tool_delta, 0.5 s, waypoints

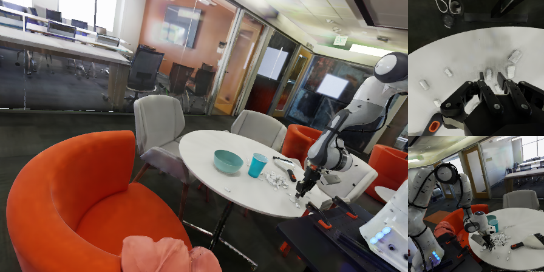R 687 529 905, 0 100 -1, -87 0 -50, 34. Camera 558, 11 37 92, 96 -30 0

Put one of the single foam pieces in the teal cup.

R500499519500500499501
